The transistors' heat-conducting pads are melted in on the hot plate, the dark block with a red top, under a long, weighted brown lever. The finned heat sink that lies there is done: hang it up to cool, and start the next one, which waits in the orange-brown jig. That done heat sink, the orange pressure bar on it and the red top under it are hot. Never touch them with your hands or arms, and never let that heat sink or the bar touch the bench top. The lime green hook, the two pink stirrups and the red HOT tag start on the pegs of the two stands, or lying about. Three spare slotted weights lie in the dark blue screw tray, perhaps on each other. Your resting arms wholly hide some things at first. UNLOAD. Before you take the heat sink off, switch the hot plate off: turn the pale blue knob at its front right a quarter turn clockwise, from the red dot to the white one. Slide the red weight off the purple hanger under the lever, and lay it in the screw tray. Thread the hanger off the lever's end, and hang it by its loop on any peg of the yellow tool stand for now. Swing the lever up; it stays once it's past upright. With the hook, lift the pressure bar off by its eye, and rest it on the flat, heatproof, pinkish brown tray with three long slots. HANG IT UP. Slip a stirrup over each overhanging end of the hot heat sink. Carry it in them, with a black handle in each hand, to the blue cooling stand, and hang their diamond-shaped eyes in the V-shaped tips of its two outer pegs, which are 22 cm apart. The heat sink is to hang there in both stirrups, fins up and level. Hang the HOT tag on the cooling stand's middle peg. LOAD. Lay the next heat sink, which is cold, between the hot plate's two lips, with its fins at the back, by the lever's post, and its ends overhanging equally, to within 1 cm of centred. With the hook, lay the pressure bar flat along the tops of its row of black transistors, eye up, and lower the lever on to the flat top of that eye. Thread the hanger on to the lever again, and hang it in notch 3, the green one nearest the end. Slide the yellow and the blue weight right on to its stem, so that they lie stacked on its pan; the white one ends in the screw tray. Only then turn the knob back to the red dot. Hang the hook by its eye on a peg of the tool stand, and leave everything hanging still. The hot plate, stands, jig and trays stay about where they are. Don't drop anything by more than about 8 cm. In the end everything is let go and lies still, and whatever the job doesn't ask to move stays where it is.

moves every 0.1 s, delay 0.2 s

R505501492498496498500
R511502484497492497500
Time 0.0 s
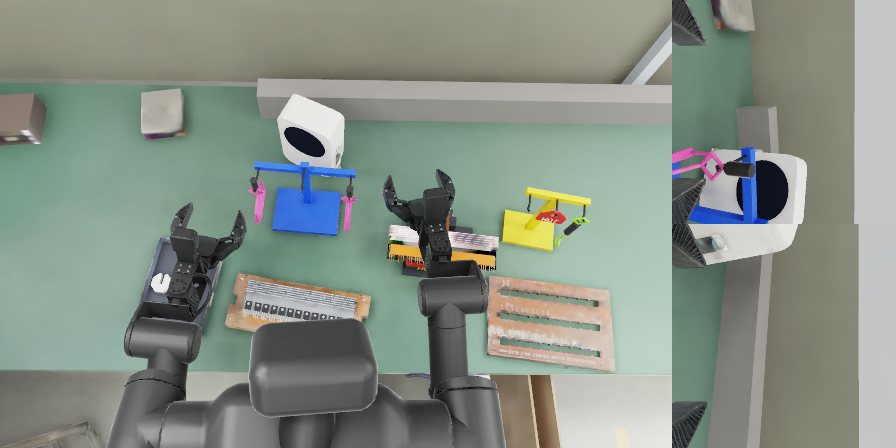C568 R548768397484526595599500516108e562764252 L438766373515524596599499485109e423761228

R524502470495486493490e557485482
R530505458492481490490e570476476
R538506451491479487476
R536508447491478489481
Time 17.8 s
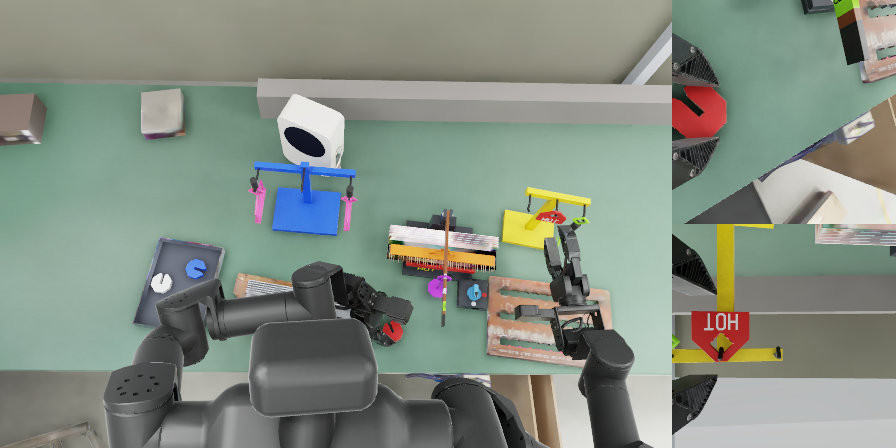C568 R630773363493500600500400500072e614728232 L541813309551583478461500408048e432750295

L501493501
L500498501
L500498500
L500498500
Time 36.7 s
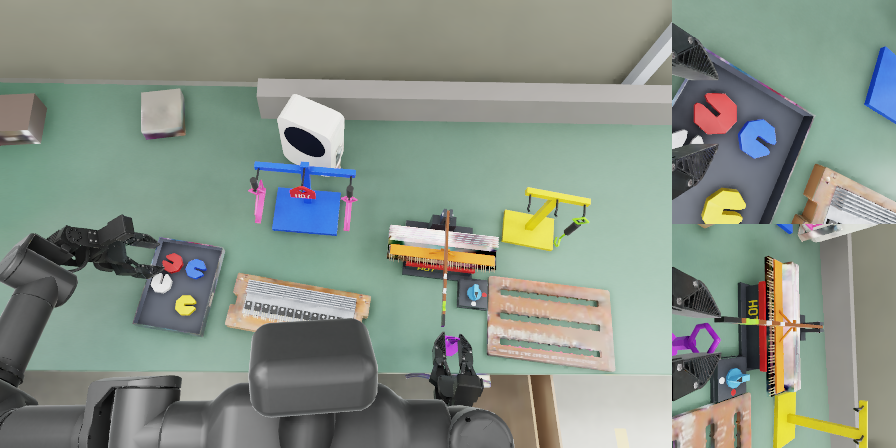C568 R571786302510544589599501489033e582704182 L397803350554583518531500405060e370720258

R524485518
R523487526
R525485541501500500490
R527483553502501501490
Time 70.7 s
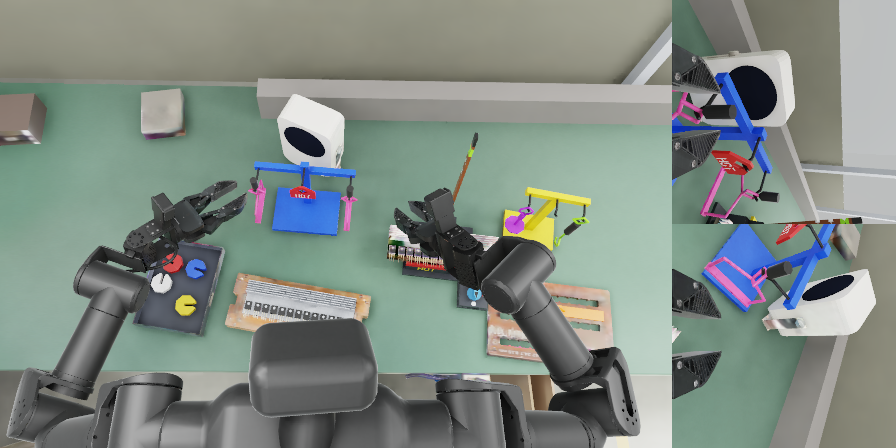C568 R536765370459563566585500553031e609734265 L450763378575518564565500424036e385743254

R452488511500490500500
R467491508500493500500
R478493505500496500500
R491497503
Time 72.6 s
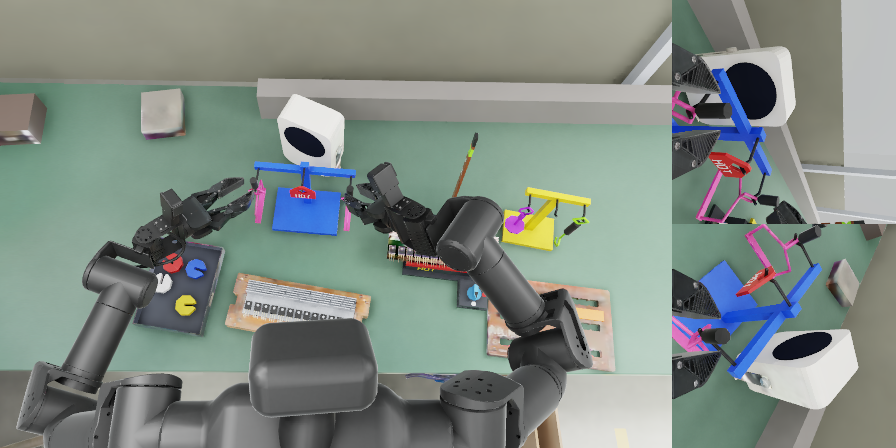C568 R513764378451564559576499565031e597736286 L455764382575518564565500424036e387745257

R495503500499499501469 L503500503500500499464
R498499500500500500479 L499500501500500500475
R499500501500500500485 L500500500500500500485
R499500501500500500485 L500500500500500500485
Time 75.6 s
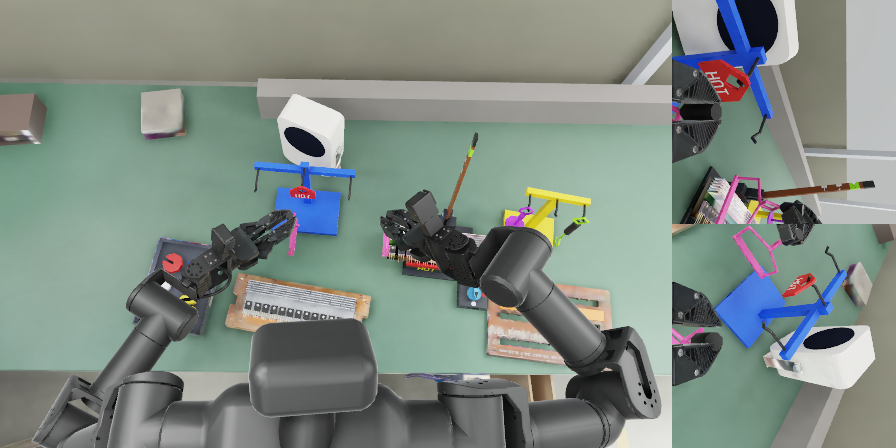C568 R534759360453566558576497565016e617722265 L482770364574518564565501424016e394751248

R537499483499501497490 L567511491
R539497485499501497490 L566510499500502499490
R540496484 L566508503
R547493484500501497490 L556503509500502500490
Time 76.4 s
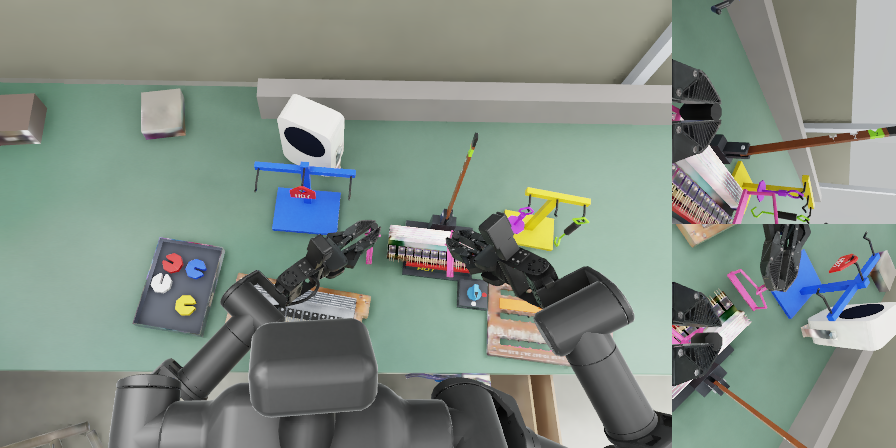C568 R569753347458570558575491565016e619718235 L529776363577517562563500422016e423763259

R559503491499503495490 L505501501e493496513
R548509496499502496490 L502502500
R538514500499502497490
R527521506499502497490
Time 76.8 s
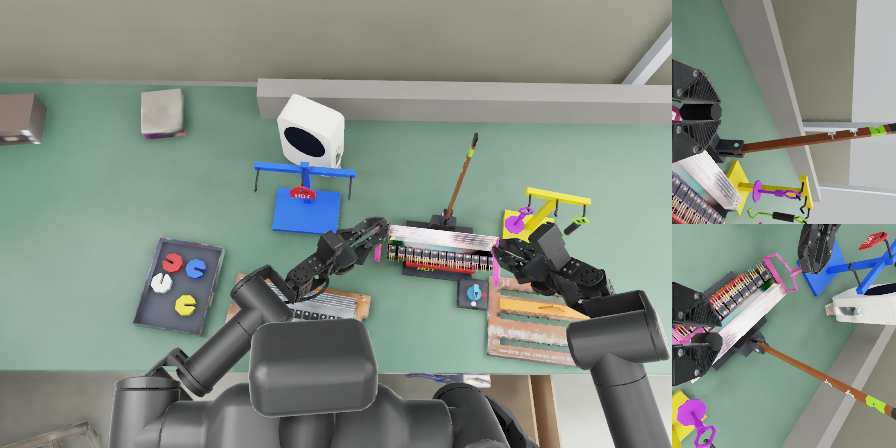C568 R591752343464573558575487565016e617715224 L533776365576517562563500422016e424763263

R520526509498501497490
R510534515498500496490 Le493497508
R504540520499501496490 Le492496509
R494542521499500497490
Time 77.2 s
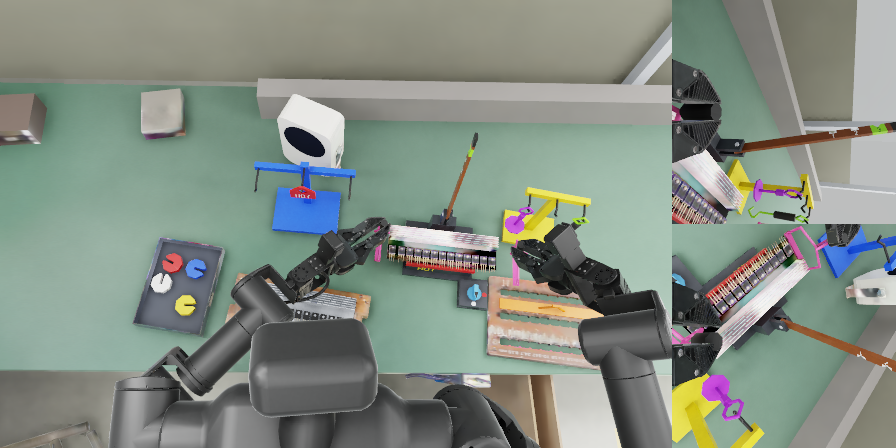C568 R602760346469575558576483563016e618713224 L533776365577517562563500422016e424763264

R491540521
R491529515499500499490
R494521510
R497510506
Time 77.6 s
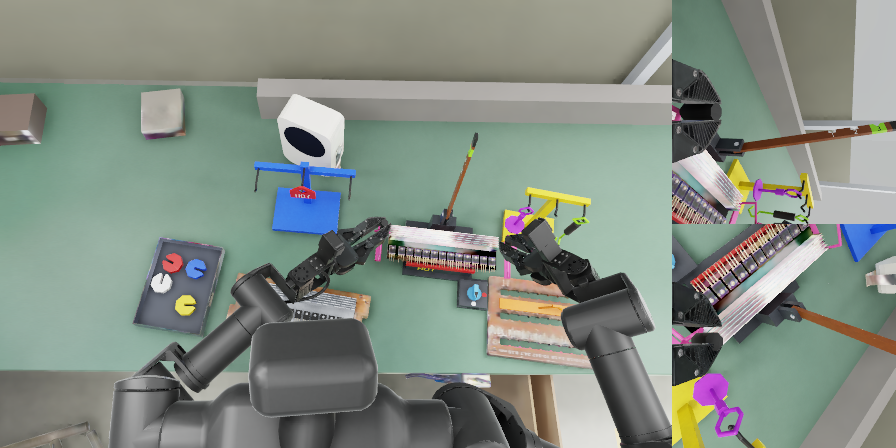C568 R600776354472577557575480563016e621713233 L533776365577517562563501422016e423762266

R499504502 Le494497505
Le495498505
hold
hold
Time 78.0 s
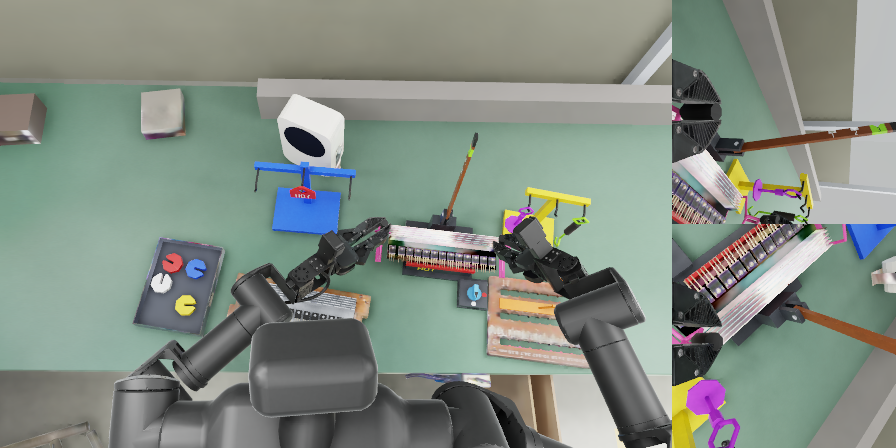C568 R599779356472577557575481563016e621713236 L533776365577517562563500422016e422762266

hold
R500499500501500502490 L503500499
R499499500501500504490 L507499499499500500490
R499499499501500507490 L510499499
R498498500501500508490 L511499499
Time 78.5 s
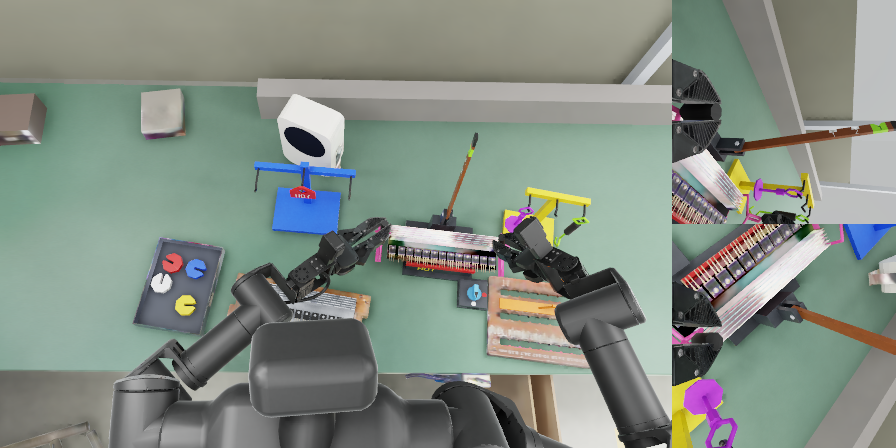C568 R599779356471576558575481563016e621713235 L534776365577517562563500422016e422762267

R498499500501500510490 L513500499
R496498501502500511490 L515500499e505498510
R498499501502501512490 L517499499e506498512
R497499501501500513490 L517499499
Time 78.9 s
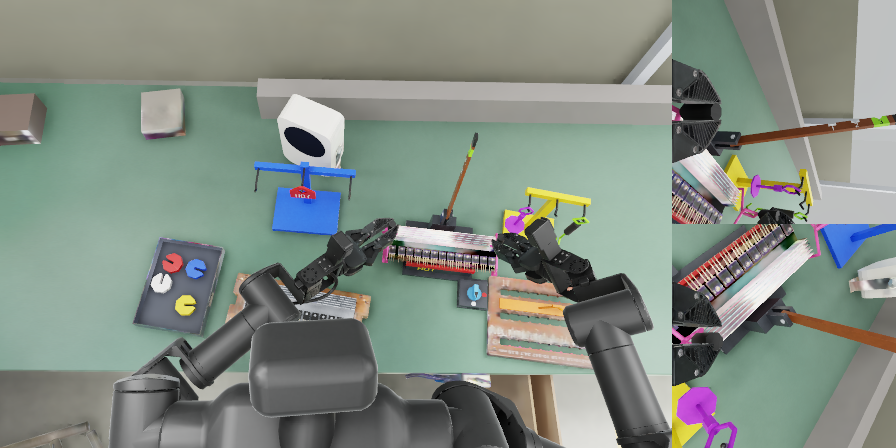C568 R598778356462571559577490563016e620715234 L539776364577518562563500422016e425762268

R499498501501500509490 L512497499
R500496500501500504490 L506495500
R499493499 L501494501
R500492500 L501491500e494496510
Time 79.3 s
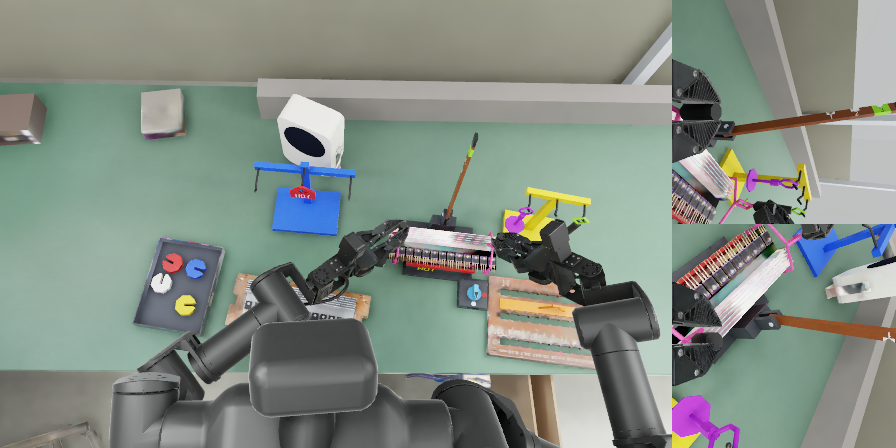C568 R597778357452564560578499563016e619718234 L544776364577518561563500422016e427762271

R499489500 L501488500e492495511
R499485501 L501484501
R498479501 L501478501
R498478502 L501475501
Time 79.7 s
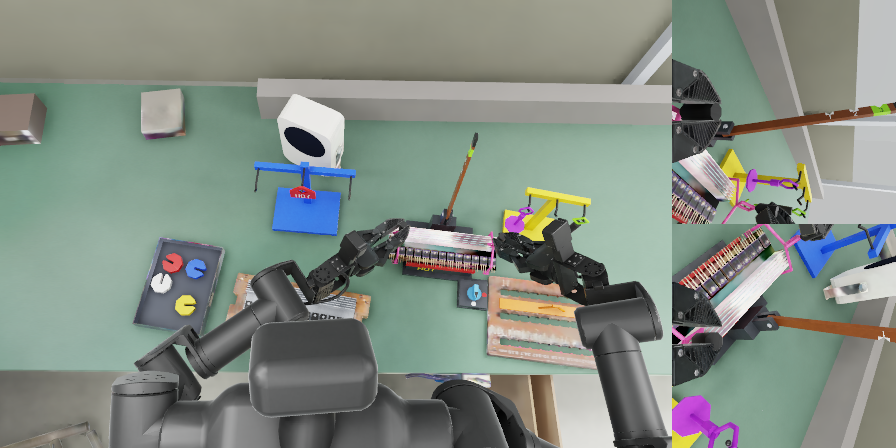C568 R597776356452565559578500562016e619718233 L544774364576519562563500422016e426761273

R498484502 L500480502
R498491501 L500488502e497497506
R498495501 L500493501
R498496501 L501493501
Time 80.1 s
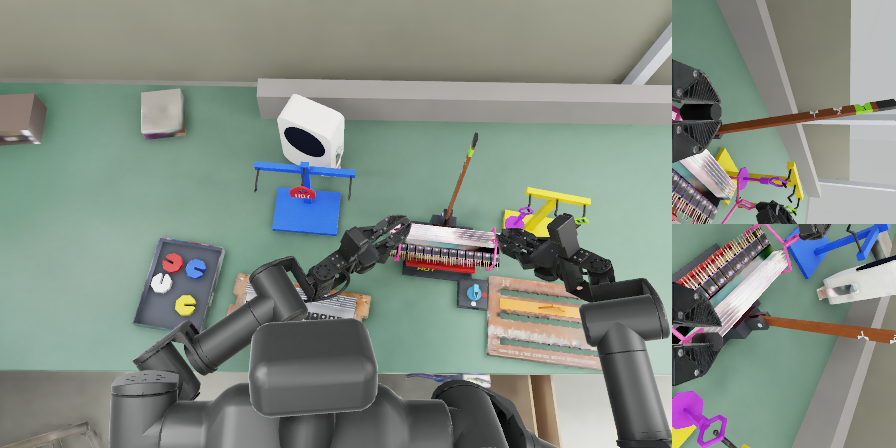C568 R597771356452565560578500562016e619717233 L544769363577519561563500422016e425760275

R498496501 L501493501
R499496501 L501493501
R499496501 L501494501
R498497501 L501495500
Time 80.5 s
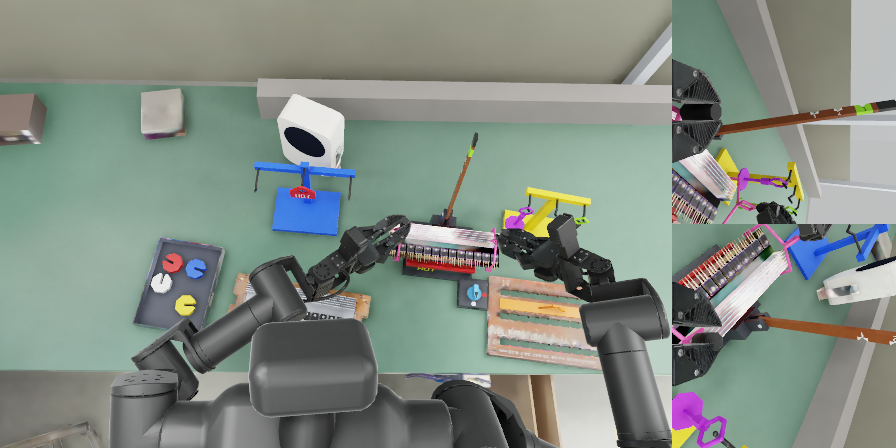C568 R597770356452564560578500563016e619717233 L544769364577519562563500422016e425759276

R498499500 L501497500
L501498500
hold
hold
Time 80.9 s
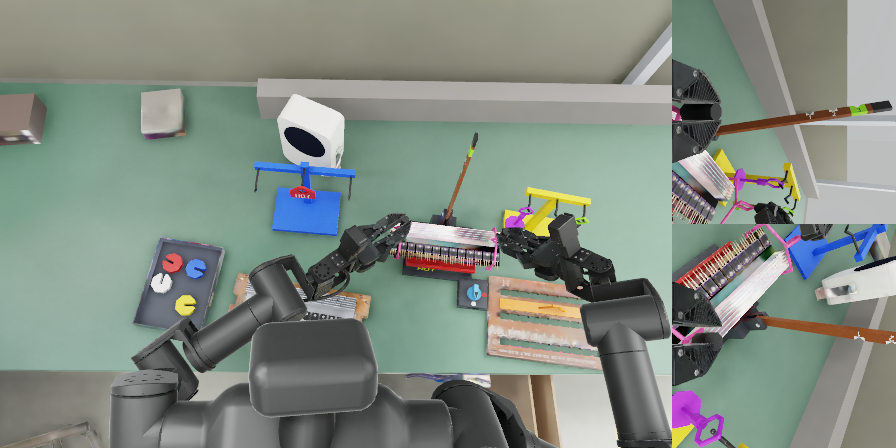C568 R597770357452564560578500563016e619717233 L544768364577518562563500422016e425759276

hold
R494499499 L495499498
R488498498 L490498497
R482498496 L480498496
R477497494 L475498495
R470497493 L467499494
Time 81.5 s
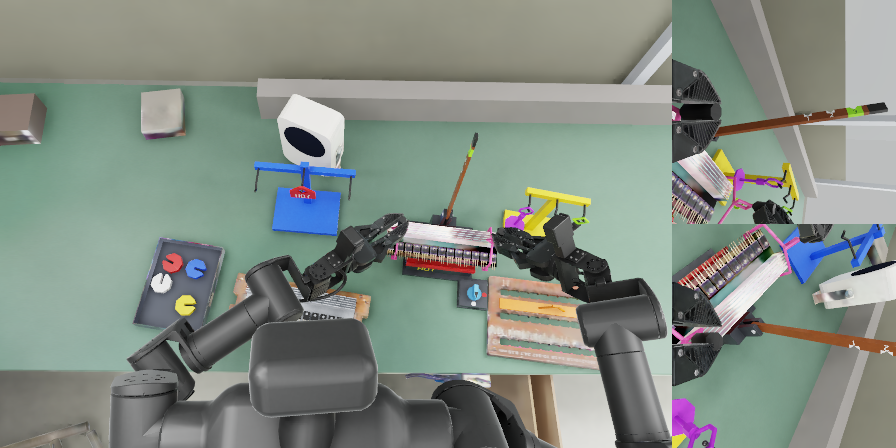C568 R593769356451564560578500563016e619718232 L541767363577518562562500422016e422759275

R465497492 L463498493
R462498493 L460498494
R462498494 L459498494
R461498495 L458498495
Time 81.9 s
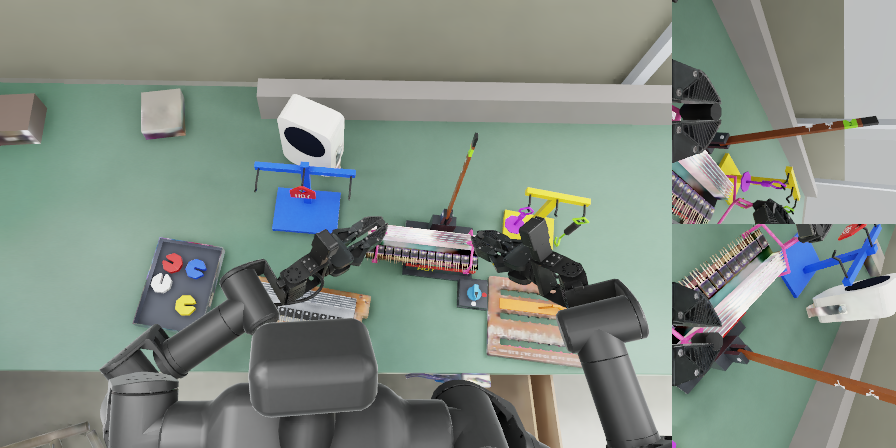C568 R580767354451564560578500563016e618719231 L529766360577518561562500422016e410757270

R461498496 L458499496
R461499497 L458500498499499501490
R461499499499499499490 L458500499
R460499502 L458500501
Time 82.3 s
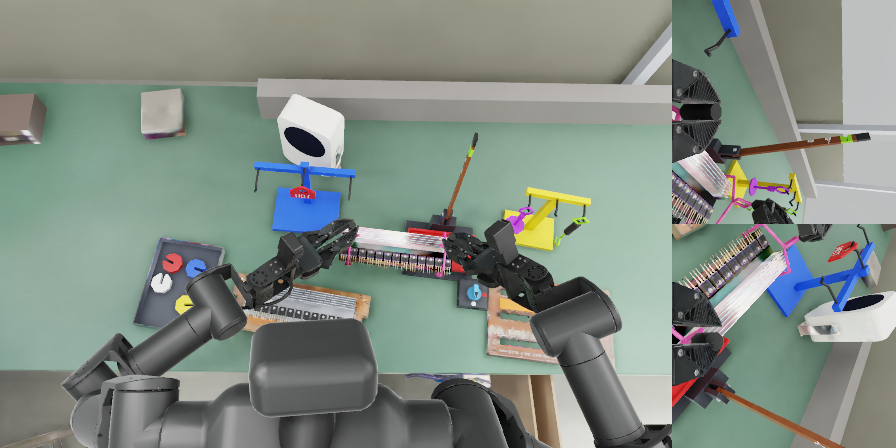C568 R564766351451564560578501563016e617722233 L512764358577518561562499422016e397751264

R461498505 L458501503500498501490e478484483
R462499508500499499490 L459502505e481485485
R462499510 L459502507499498500490
R463497514500499500490e488519542 L459502511
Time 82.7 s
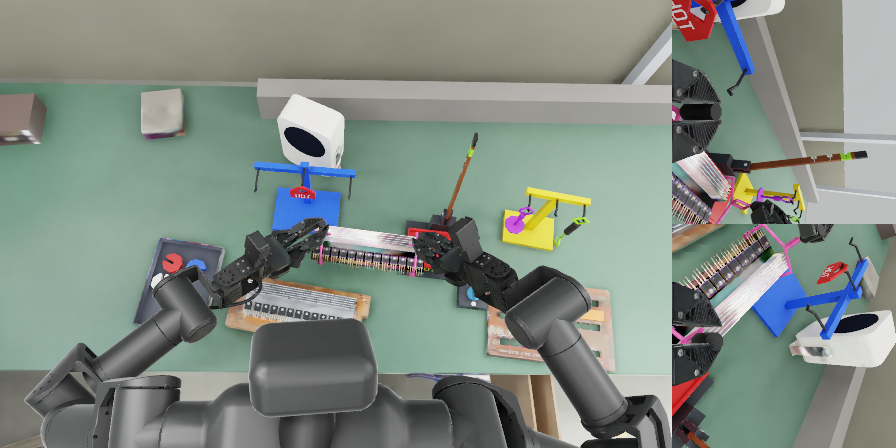C568 R548766352451565558577501563016e617725243 L496764359576518562563499423016e387744259

R464497516499499500490e481524543 L459503513498499501490
R464496521 L460502517
R464494524 L461500520
R466495524501499500490 L462500521499498501490
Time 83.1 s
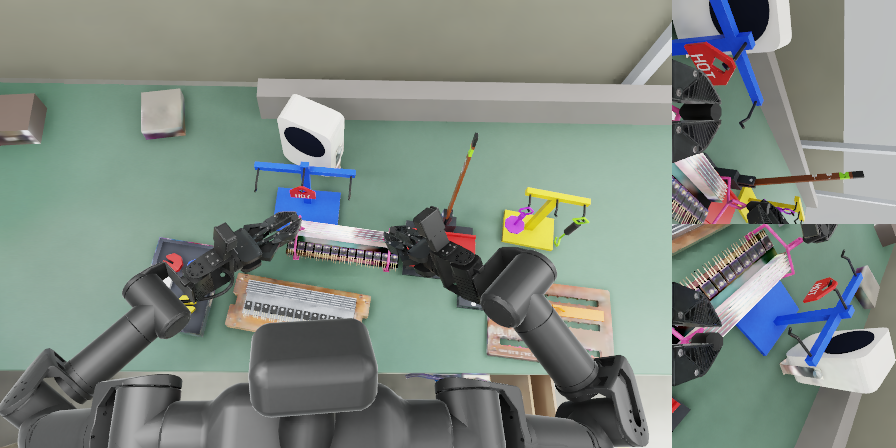C568 R532766356450566556577503564016e612732259 L481763363576519562564497423016e380738256

R467495524 L463499522
R472495523 L469497521
R475496521499500500490e484497534 L471497521
R481497518e491491528 L476497518
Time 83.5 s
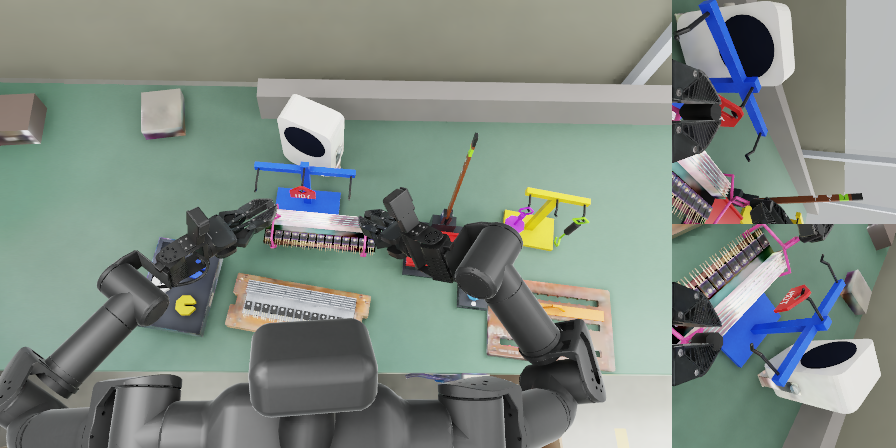C568 R519765365450566556576502565016e602739274 L468763370575520563564497424016e377734257

R485498515 L480497516500498501490
R492499513 L486498512
R494500509 L488499509
R498501506e501493507 L492501505
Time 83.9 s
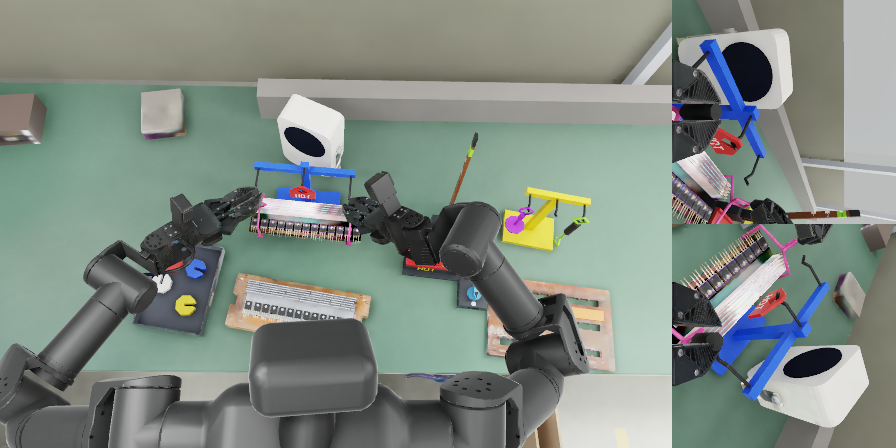C568 R510763371449566555575504566016e597738285 L460761377575520564565497424016e377733259

R501501504e504493504 L495501503e502503499
R504502503 L497501501
R504503503 L497502501
R504503502 L497502501
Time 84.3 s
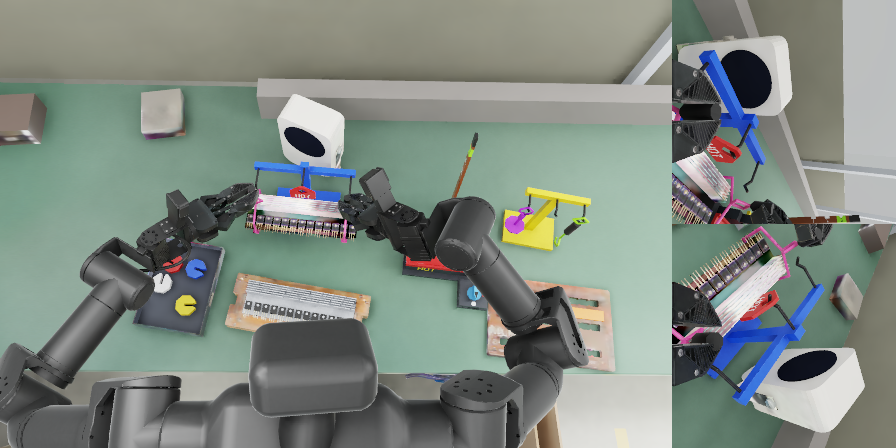C568 R509763372449566555575504566016e596737287 L458761378574520564565497424016e377733259

R504502502 L497502501
R503502502 L497502501
R503502502 L497501501
R502501501 L497501501
L498500501
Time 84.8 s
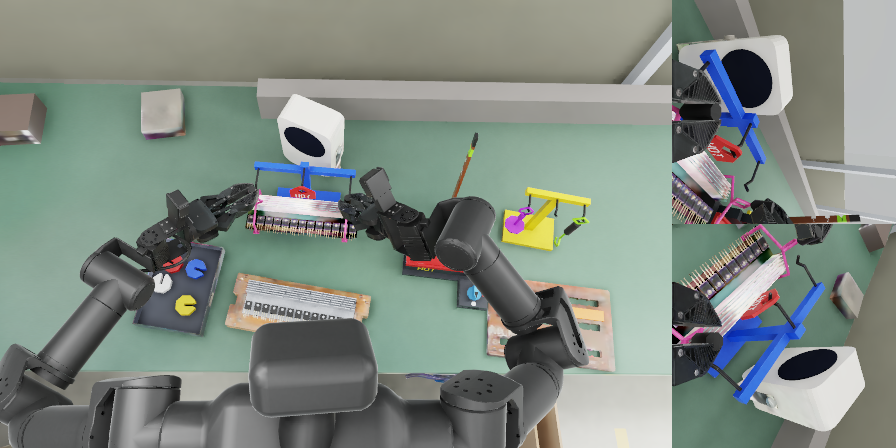C568 R509763372449566555576504565016e596737287 L458761377575520564565497424016e377733259

L498501501
hold
R502499505 L499500505
R502498510 L499499510
R502498514 L501499514
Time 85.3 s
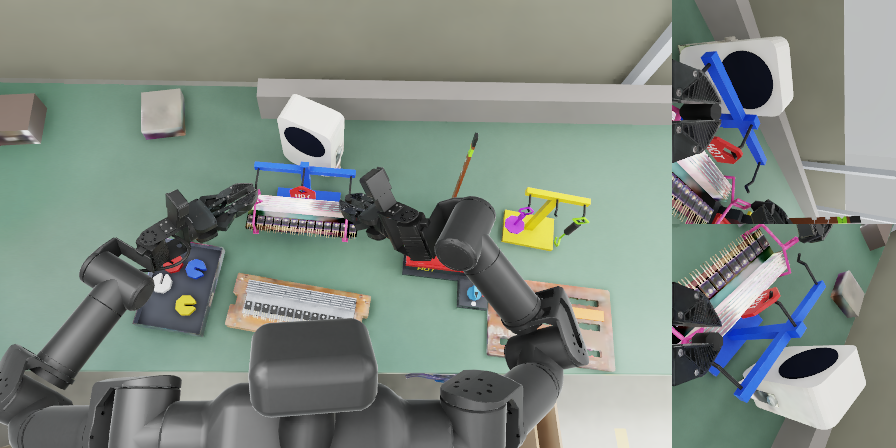C568 R510763373450566555576503565016e596737287 L458761378574520564566497425016e378733259

R501499513e502491507 L502500514
R500499508e504491505 L502500509
R500501507 L502501506
R500503506 L502504506
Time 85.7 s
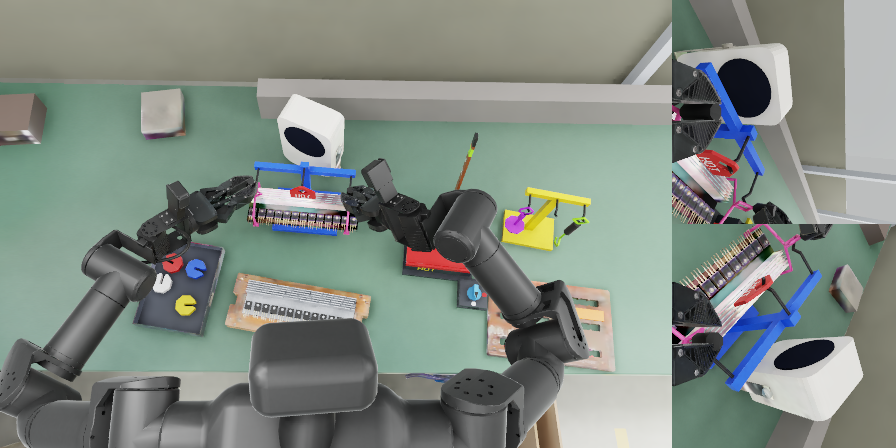C568 R511763378450566556576503565016e596735289 L457761383574520564566497425016e380735262

R500503506 L502504506
R499504503 L502505503
R499506501 L502506501
R499506500 L502507499
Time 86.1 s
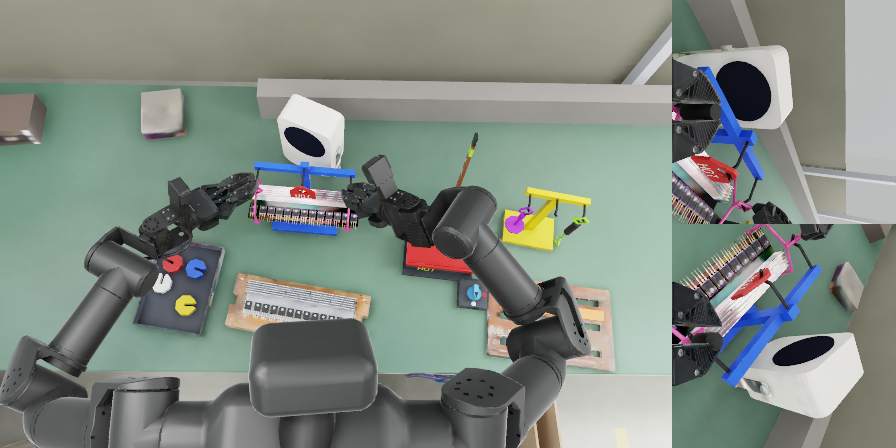C568 R511764380450567555576503565016e596734290 L458763385574520564566497425016e381737264

R500506500 L503506499
R500503500501499500517 L503504499500501500517
R499502499500499500517 L502503498500500500517
R499501498500500500515 L502503498500500500514
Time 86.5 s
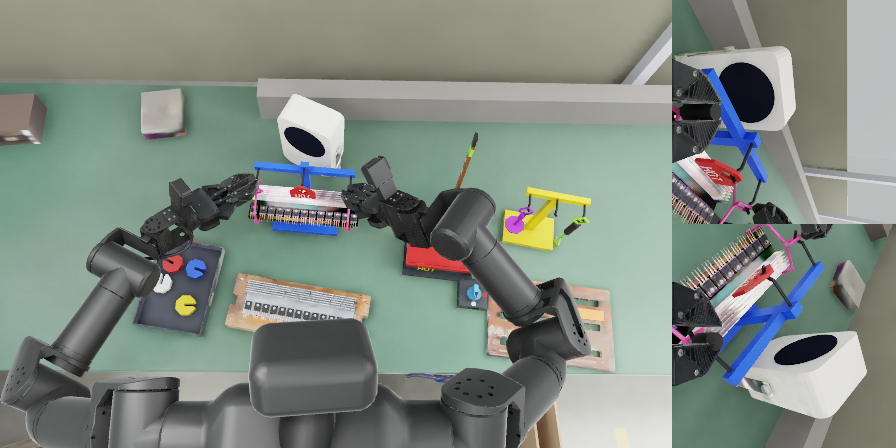C568 R511766380450566556576503565017e596734290 L457764386574520564566498425017e382737264

R499502498499500500506 L503505497499501500505
R498502497 L503506497
R498502497 L503506497
R498501498 L503504498
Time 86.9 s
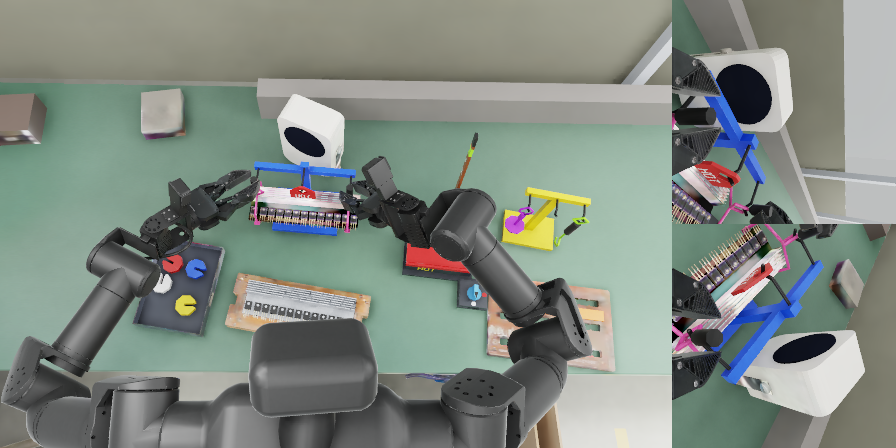C568 R511766381450566556576502565032e597734289 L457763386574519565566498425031e382738264

R499501499 L502503498
L501502499
hold
hold
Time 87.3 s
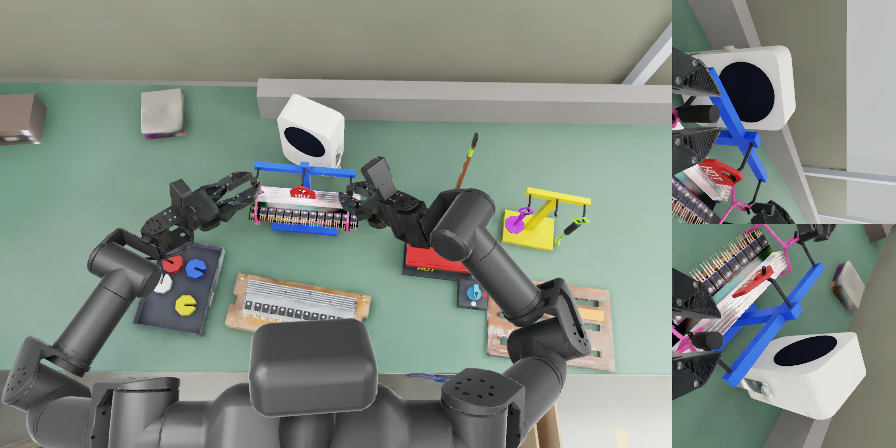C568 R511766380450566556576502565032e597734289 L458764385574520564566498425031e382737264

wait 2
R505494494 L492498493
R509487489 L485496487
R514483488 L481494485
R515484487 L482494484
R509492485500498499500 L489496490
R503500484500496498500 L497499496
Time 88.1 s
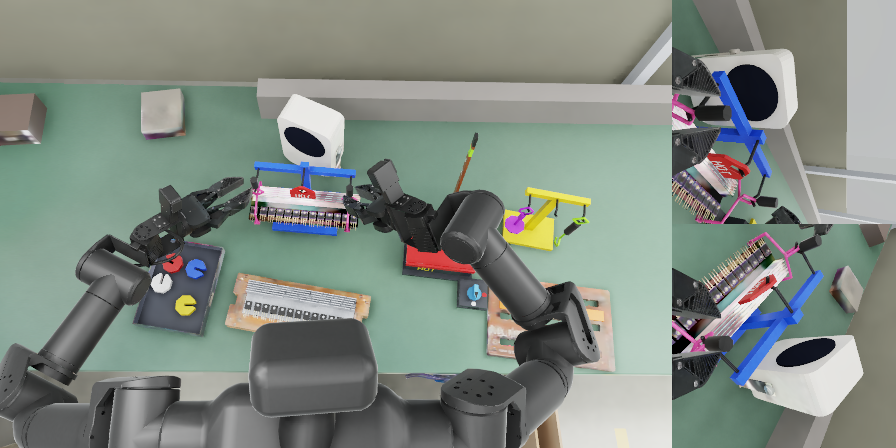C568 R514761375449566555575503566032e600732287 L452763381574520564566497425031e378734260

R493513474499492495500 L501498499
R489522466497489493500 L500498500
R482532456495485492505 L500498500
R480536454496483490505e502493505 L500498500
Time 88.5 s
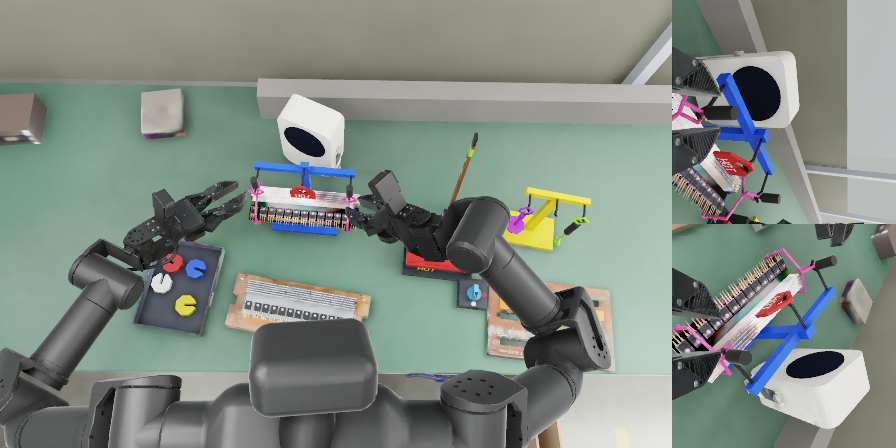C568 R512765365448570548568501573032e603730285 L451763379574521564566498425031e376732258

R477540452495480489507e498493511
R478541454495479488505
R477541456495479488506
R475540456494479489505
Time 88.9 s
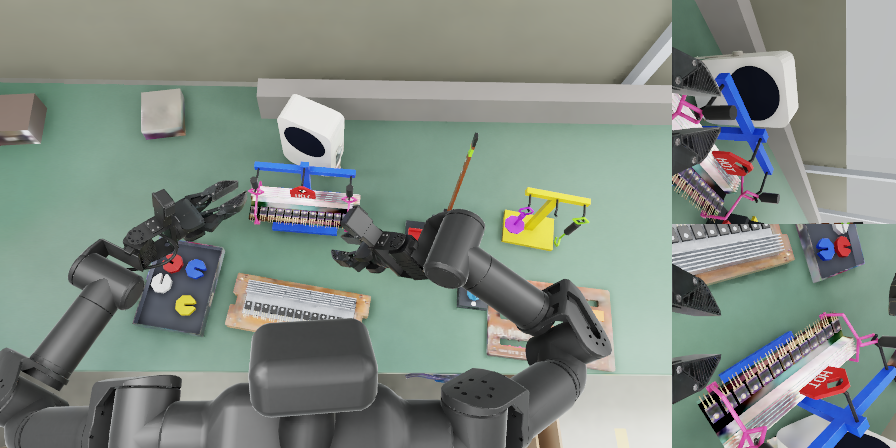C568 R505779349449580532550498587037e602729288 L451763379574520564566498425031e376732258

R479534462495482491500
R483529468496485492500e484493521
R489520477497490494500e489491517
R493513486499493496500
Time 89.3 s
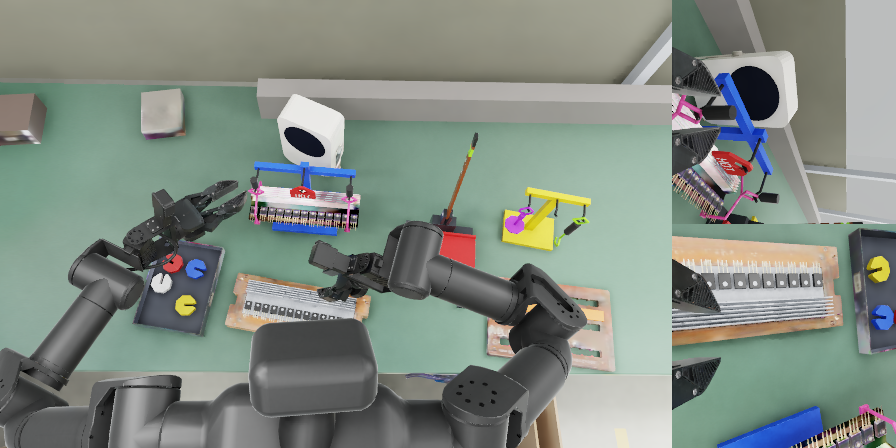C568 R497794332455588512525499597043e595730295 L451763379574520564566498425031e376732258

R497506496500497498500
R499502497
hold
hold
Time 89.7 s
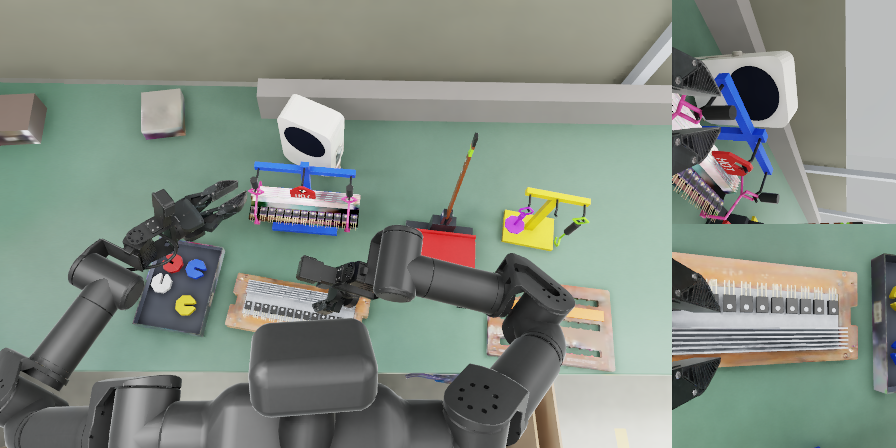C568 R494798327458591507517500599043e592728299 L451763379574520564566498425031e376732258

hold
R495511501
R489523502
R487527498
R489525496
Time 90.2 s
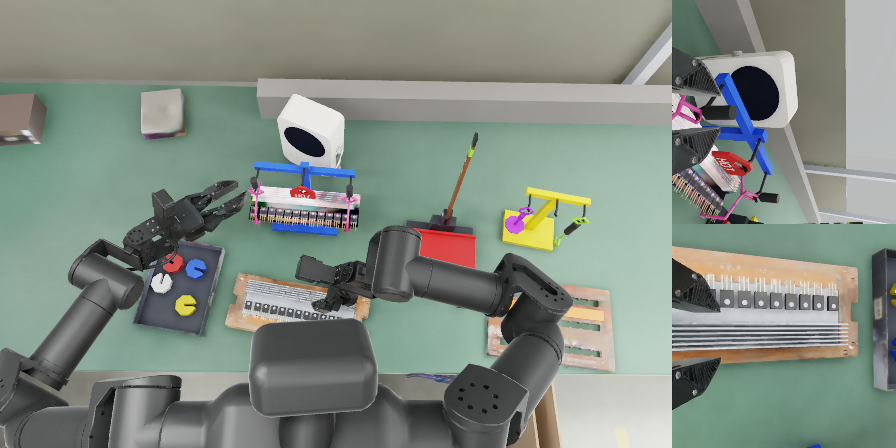C568 R493801329458591508517499599043e591729300 L451763379574520564566498425031e376732258

R494514497499499500460
R499506497499499500460e500497502
R500501500500500500468
R500501500500500500472
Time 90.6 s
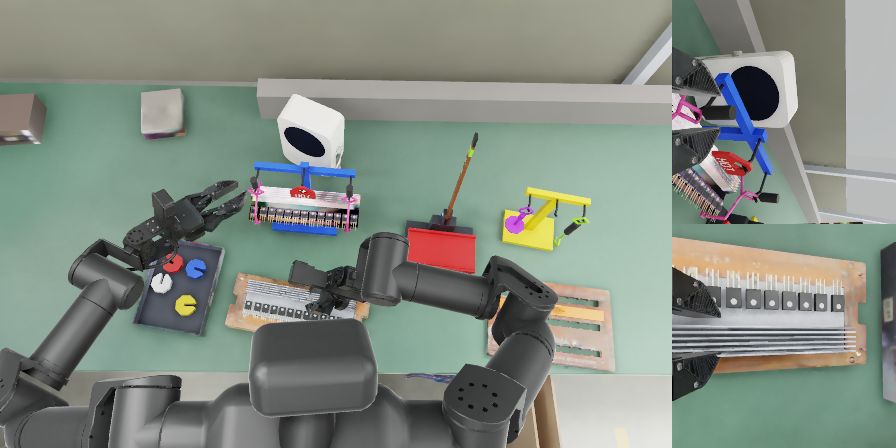C568 R489808328458591507516500599029e587732300 L451763379574520564566498425031e376732258

R500501500500500500472
R500501500500500500472
R500496500
R500491500
R500482500
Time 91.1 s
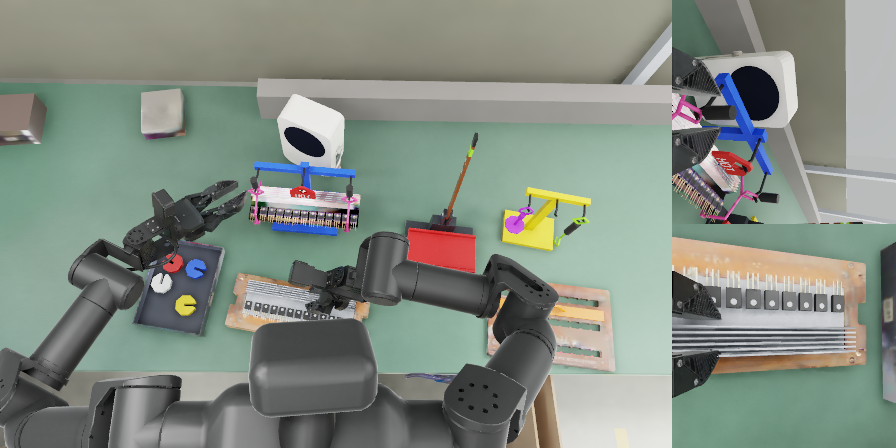C568 R489808328458591507516500599029e587731300 L451763379574520564566498425031e376732258

R498474502
R496469503
R495468505e501485510
R494477506502500502490e501486509
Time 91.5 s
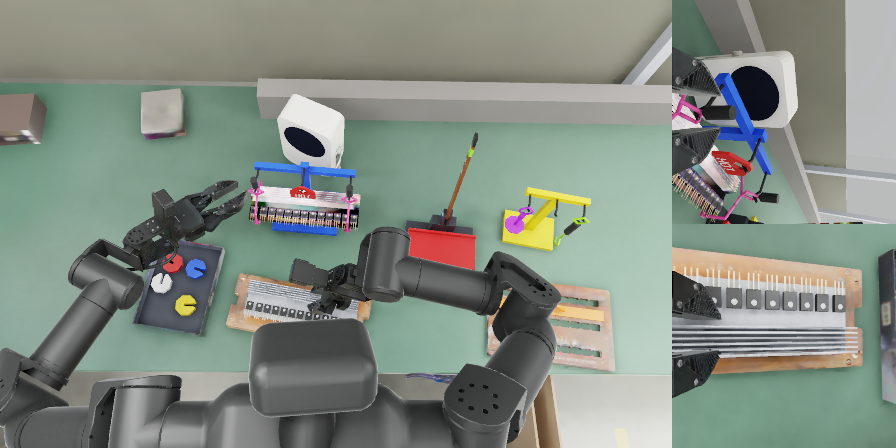C568 R491803326460592505516502599029e588730301 L451763379574520564566498425031e376732258

R496488507503500502490
R498496503
R497496500
R496496501
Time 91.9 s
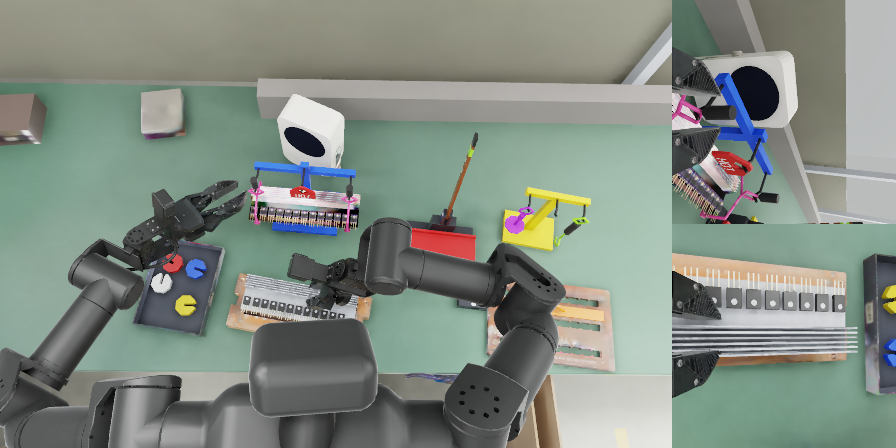C568 R490797328459591507517500599029e588726303 L451763379574520564566498425031e376732258

R496496501
R497496501
R498497501
R499498502
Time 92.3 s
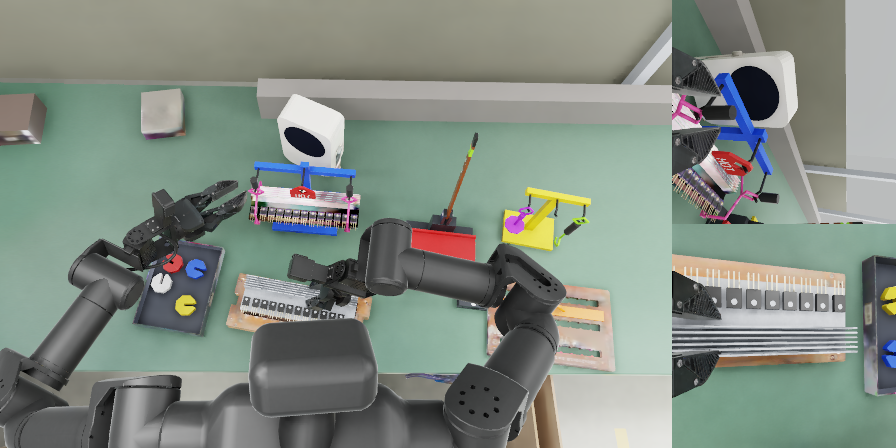C568 R490797327459591507516500599029e588726303 L451763379574520564566498425031e376732258

hold
hold
hold
hold
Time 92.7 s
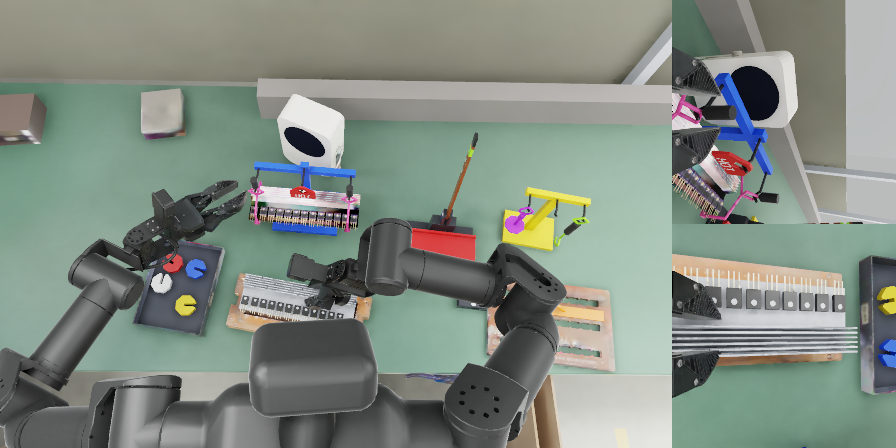C568 R489796328458591507516500599029e589726303 L451763379574520564566498425031e376732258

R507500503
R514499505
R527500509
R535499510500499499490e529474492
R544498514e533471487
R548497515
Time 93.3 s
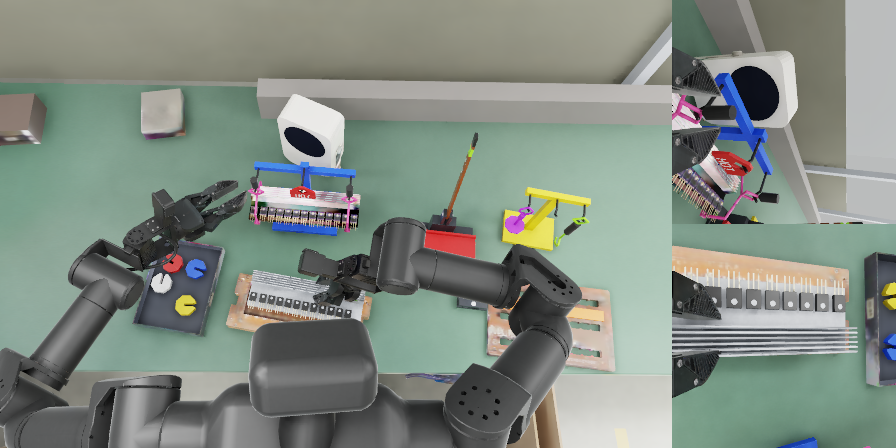C568 R496795330457590506516500599029e595722301 L451763379574520564566498425031e376732258

R549496514500499499490
R548496512
R549496513
R549496513
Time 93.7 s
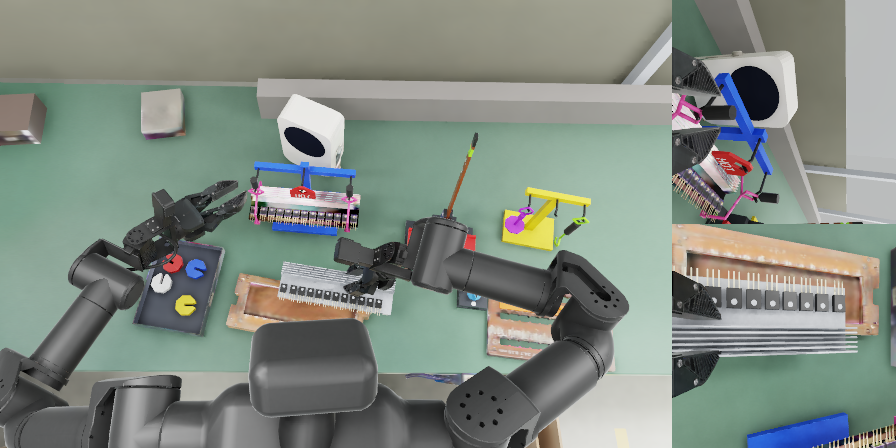C568 R514793336457590506514500599029e608711294 L451763379574520564566498425031e376732258

R550497514
R550497515500500499490
R550498516
R549499517
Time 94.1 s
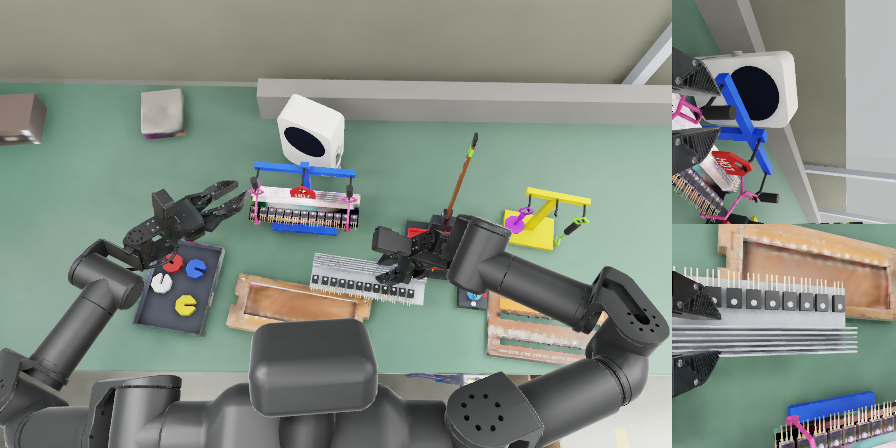C568 R533791342457590505513500599029e616703284 L451763379574520564566498425031e376732258

R549501518
R549503518
R549505520499501499490
R547506521
